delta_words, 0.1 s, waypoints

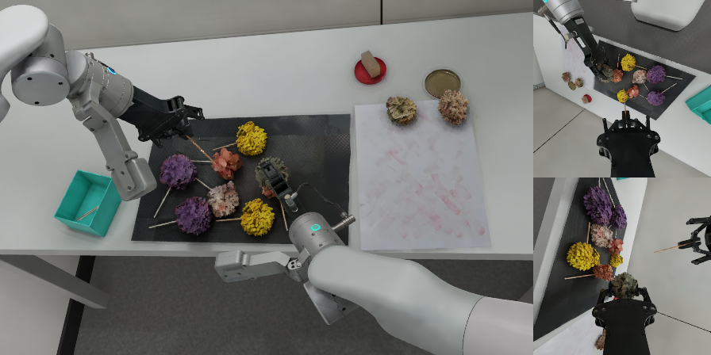R -133 737 374, -42 41 81, -25 -91 33, 46. L -254 633 418, 35 93 15, -89 37 -24, 1. Camera 853, -17 88 45, 98 19 0

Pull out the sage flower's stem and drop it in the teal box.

R right 58 down 3 away 19 tipnear 10 cw 15 tipleft 14 close 46 L left 64 down 18 near 7 tipnear 5 ccw 23 tipright 2 close 1
